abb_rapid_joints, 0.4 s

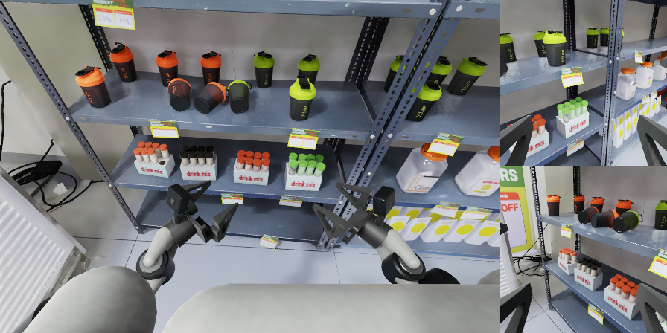R joints 42 60 3 -135 33 -23 -20, 405 -125 81, 72 69 7, 69 -73 0, 89. L joints 42 58 5 -136 32 -22 -21, 406 124 82, 72 -68 7, -69 -73 0, 89. Torso joints 688. Base. Camera 63 62 532, 70 -1 -72, 0 -100 1
T_ROB_R: MoveAbsJ [41.8,60.0,3.5,-134.9,32.9,-22.9,-20.2], vmax, fine, tool0;
T_ROB_R: g_MoveTo 89.2;
T_ROB_L: MoveAbsJ [42.5,58.5,4.5,-135.5,32.4,-21.6,-21.0], vmax, fine, tool0;
T_ROB_L: g_MoveTo 89.4;
Set_torso [688.2];
Set_base [0.0,0.0,0.0];

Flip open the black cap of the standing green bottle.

Set_base [20.2,1.9,-0.6];
